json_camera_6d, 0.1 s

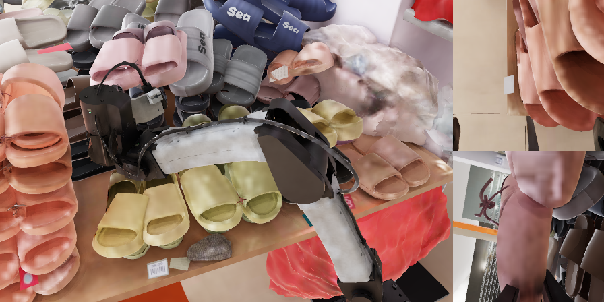R -223 -122 775, -15 -66 74, 23 70 68, 15. L -467 72 575, -15 41 90, 93 -26 27, 98. Camera 729, 0 -76 -65
{"right": {"position": [-0.223, -0.122, 0.775], "rotation": [0.961, -0.272, -0.046, 0.230, 0.701, 0.675], "gripper": 0.015}, "left": {"position": [-0.467, 0.072, 0.575], "rotation": [-0.349, -0.874, 0.339, 0.926, -0.264, 0.271], "gripper": 0.098}}

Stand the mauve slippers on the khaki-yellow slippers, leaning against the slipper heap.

{"right": {"position": [-0.250, -0.127, 0.760], "rotation": [0.950, -0.296, 0.102, 0.131, 0.673, 0.728], "gripper": 0.000}, "left": {"position": [-0.467, 0.072, 0.575], "rotation": [-0.349, -0.874, 0.339, 0.926, -0.264, 0.271], "gripper": 0.098}}
